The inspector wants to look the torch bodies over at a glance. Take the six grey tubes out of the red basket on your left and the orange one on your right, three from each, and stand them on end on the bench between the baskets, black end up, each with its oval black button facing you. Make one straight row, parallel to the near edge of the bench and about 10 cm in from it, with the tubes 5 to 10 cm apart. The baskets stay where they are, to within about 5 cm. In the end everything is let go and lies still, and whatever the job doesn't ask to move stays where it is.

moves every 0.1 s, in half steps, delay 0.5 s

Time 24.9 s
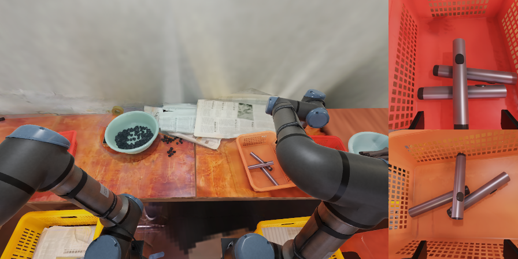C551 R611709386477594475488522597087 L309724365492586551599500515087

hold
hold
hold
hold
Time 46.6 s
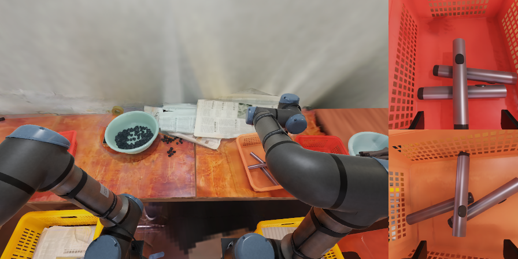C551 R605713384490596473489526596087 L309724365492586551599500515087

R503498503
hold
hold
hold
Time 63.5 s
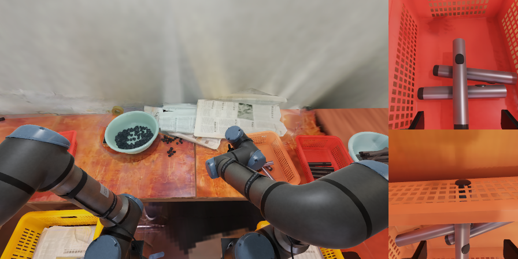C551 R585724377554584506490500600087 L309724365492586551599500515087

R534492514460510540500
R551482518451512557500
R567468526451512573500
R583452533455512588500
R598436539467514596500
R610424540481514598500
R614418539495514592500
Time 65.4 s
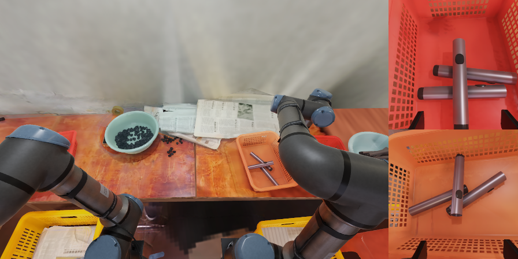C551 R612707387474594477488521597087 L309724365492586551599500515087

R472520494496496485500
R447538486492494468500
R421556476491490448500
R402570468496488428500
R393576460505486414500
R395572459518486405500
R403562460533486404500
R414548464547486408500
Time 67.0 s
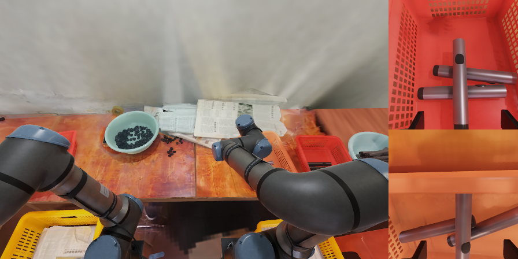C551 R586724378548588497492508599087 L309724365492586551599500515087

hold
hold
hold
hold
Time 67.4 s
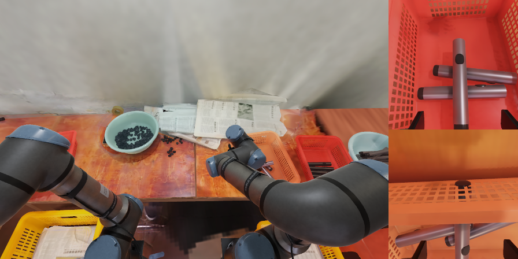C551 R585724377553584504491501600087 L309724365492586551599500515087

hold
R503500500497502503500
R510498502488504510500
R521496506472508523500
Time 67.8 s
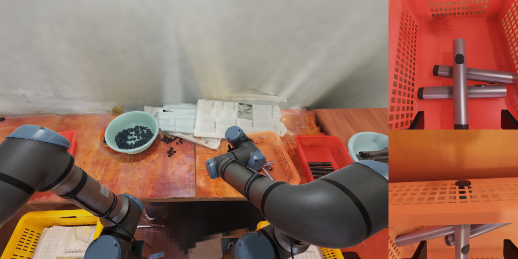C551 R585724377554584506490500599087 L309724365492586551599500515087

R533492512459510538500
R549482519451512557500
R565470527450512574500
R583452533455514588500
R598436539467514596500
R611424542481514598500
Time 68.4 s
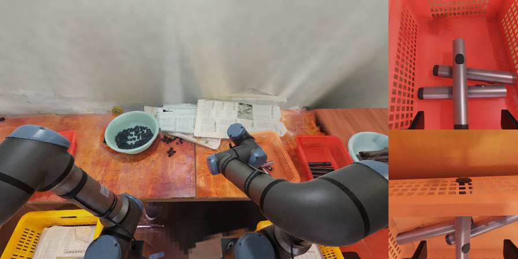C551 R586724378549587498492507599087 L309724365492586551599500515087

R615418541495514592500
R607422534505514579500
R588438526509512559500
R559458516509508539500
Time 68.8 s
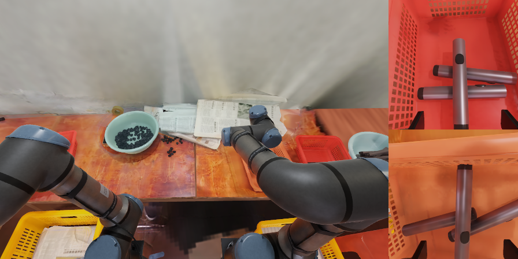C551 R595720381520595477492526596087 L309724365492586551599500515087

R534476511506506523500
R518488506503502510500
R508494504
R503498503
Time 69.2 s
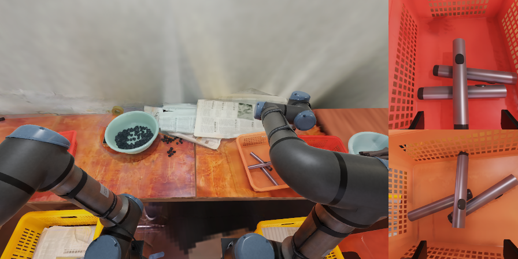C551 R608710385483595474488525596087 L309724365492586551599500515087

hold
hold
hold
hold
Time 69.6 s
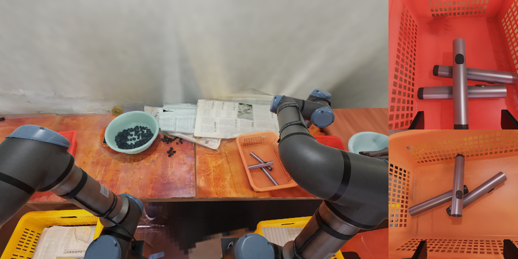C551 R612707387474594477488521597087 L309724365492586551599500515087

R490506498497500497500
R472520494496498485500
R446540484492494468500
R423558475491490448500
R404570467496488428500
R393576460505486414500
R395574459518486405500
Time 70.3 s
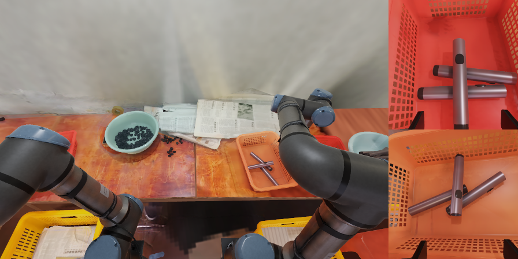C551 R612708387474594476488521597087 L309724365492586551599500515087

R403564460533486404500
R414548464547486408500
R429534470554486420500
R444520478554486436500
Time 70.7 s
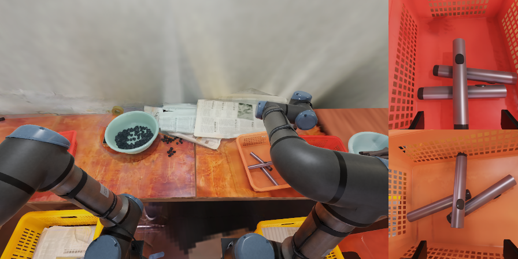C551 R602715384497596472490528596087 L309724365492586551599500515087

R462510485546490455500
R478502492531492472500
R489500496520496484500
R496498498511498491500
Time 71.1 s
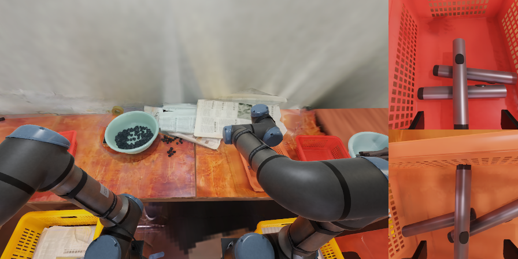C551 R591722380532593482493521598087 L309724365492586551599500515087

R499498498506498495500
hold
hold
hold
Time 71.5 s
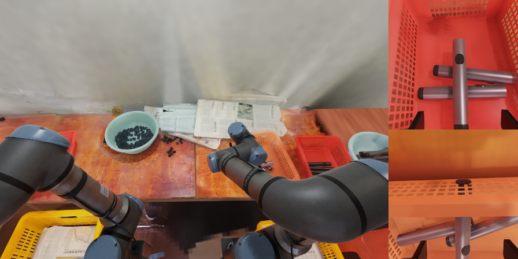C551 R585724378552585503491502600087 L309724365492586551599500515087

hold
hold
hold
hold
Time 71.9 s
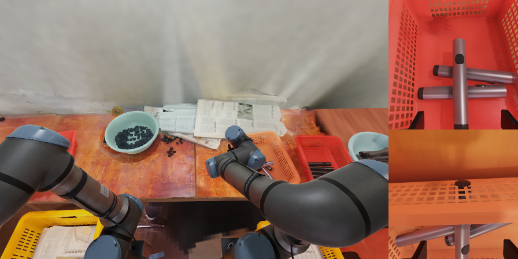C551 R585724377554584505490500600087 L309724365492586551599500515087

R501500502495502504500
R508500504486504511500
R519498508473506524500
R533492512460510540500
R551482518451512557500
R567468526451512573500
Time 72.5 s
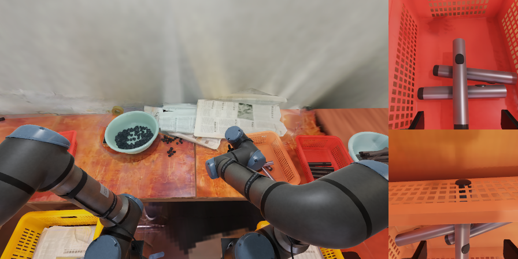C551 R585724377554584506490500599087 L309724365492586551599500515087

R583452533455514588500
R598436539467514596500
R611424542481514598500
R614418539495514592500
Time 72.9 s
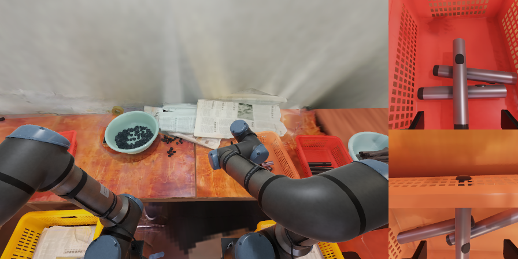C551 R588723378545589493493511599087 L309724365492586551599500515087

R607422534505514579500
R588436526508510558500
R559456516507508538500
R536474509505504522500
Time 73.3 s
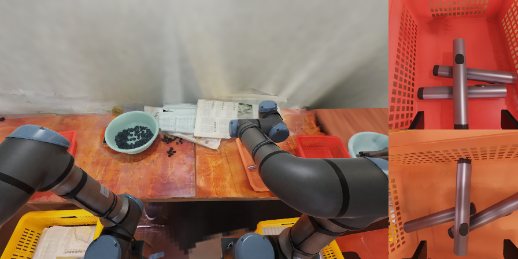C551 R598718382509596474491527596087 L309724365492586551599500515087

R518488506503502510500
R507496502
hold
hold
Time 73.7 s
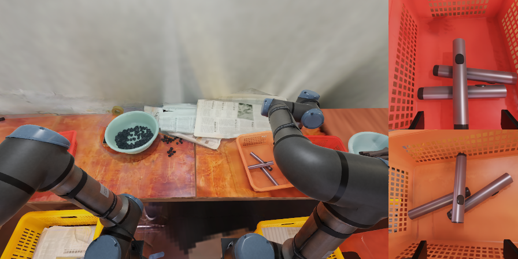C551 R610709386478594475488523597087 L309724365492586551599500515087

hold
hold
R492506499499500496500
R472520494496496485500
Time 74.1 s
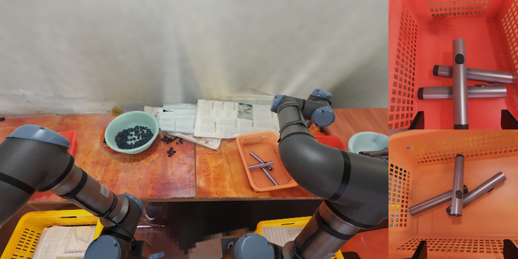C551 R612707387474594476488521597087 L309724365492586551599500515087

R447540486492494468500
R421556476491490448500
R404570467496488428500
R393576460505486414500
R395572459518486405500
R402562461534486403500
R415548466547486408500
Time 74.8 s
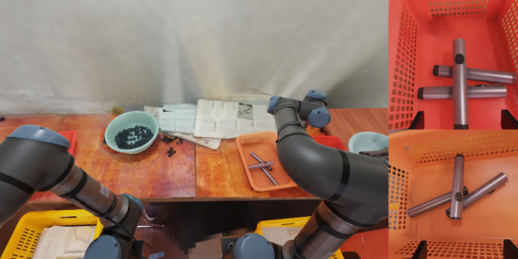C551 R609710386479594475488523597087 L309724365492586551599500515087

R429532473554486420500
R444520478554488436500
R460508486545490454500
R475502492531492472500
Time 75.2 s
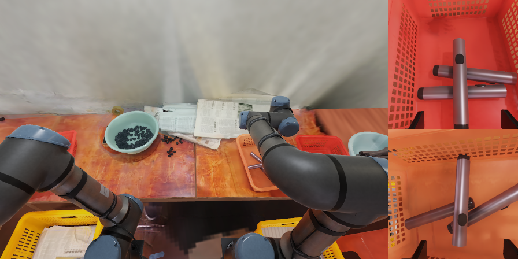C551 R595720381517595476492526596087 L309724365492586551599500515087

R486500496520494484500
R494498499511496491500
R499498498506498495500
hold
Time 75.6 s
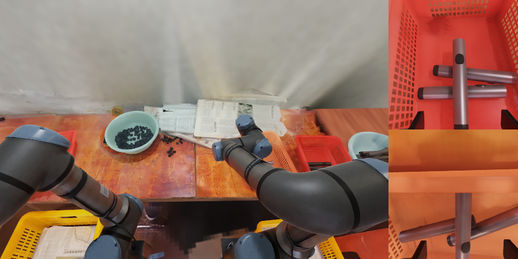C551 R586724378548588497492508599087 L309724365492586551599500515087

hold
hold
hold
hold
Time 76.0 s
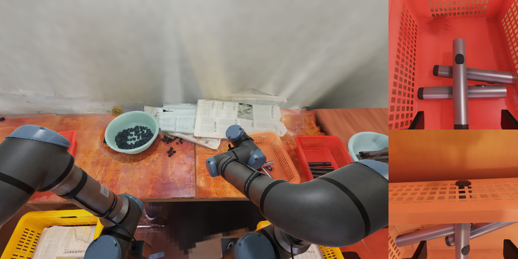C551 R585724377553584505490501600087 L309724365492586551599500515087

hold
hold
R501500502495502504500
R508500504486504511500
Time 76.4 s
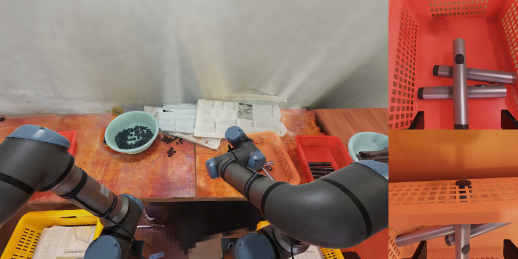C551 R585724377554584506490500600087 L309724365492586551599500515087

R519498508472506523500
R533492512460510540500
R551482518451512557500
R567468526450512574500
R583452533455514588500
R598436539467514596500
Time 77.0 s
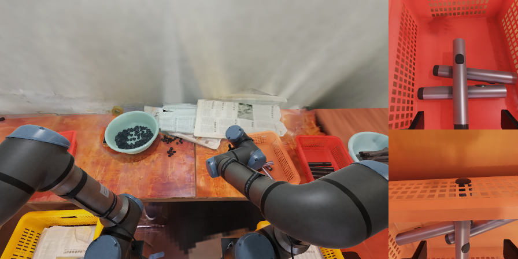C551 R585724377553585504491502600087 L309724365492586551599500515087

R611424542481514598500
R615418541495514592500
R609422536505514579500
R588438526508512561500
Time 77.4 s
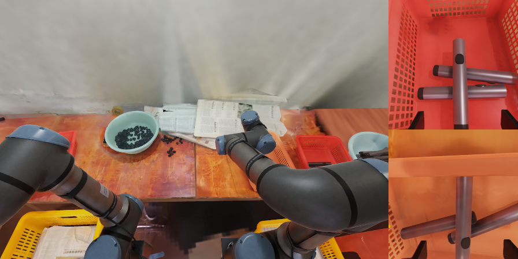C551 R592721380530594481493522597087 L309724365492586551599500515087

R561458518509508539500
R536476509506504523500
R518488506504502512500
R508494504502502506500
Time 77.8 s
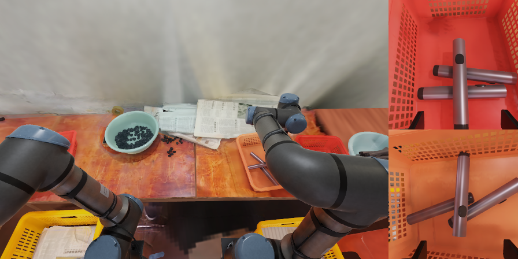C551 R605713385491596473489526596087 L309724365492586551599500515087

hold
hold
hold
hold
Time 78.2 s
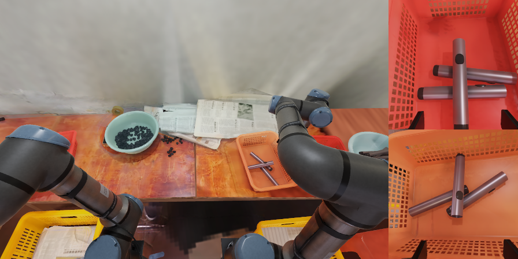C551 R612708386474594476488521597087 L309724365492586551599500515087

hold
hold
R490506498499498496500
R472520494495496484500
